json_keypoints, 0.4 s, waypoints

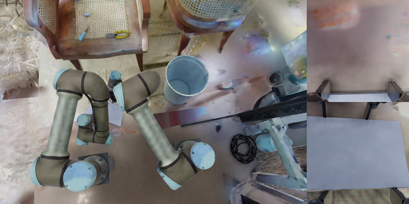R 492 228 24, -26 39 -88, 57 80 19, 88. L 342 303 3, 16 -9 -98, 50 86 0, 88. Camera 72 -2 1332, 26 -11 -96, -15 -99 7
{"right": {"points": [522.8, 180.8, 130.1, 461.2, 185.0, 14.1, 522.3, 271.1, 34.5]}, "left": {"points": [322.7, 313.6, 120.9, 368.8, 349.2, 3.0, 314.6, 256.3, 2.8]}}

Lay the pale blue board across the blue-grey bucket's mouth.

{"right": {"points": [519.0, 167.7, 124.9, 452.6, 192.4, 14.1, 520.8, 270.5, 42.9]}, "left": {"points": [323.7, 312.4, 120.7, 369.6, 348.3, 2.8, 315.2, 255.5, 2.4]}}
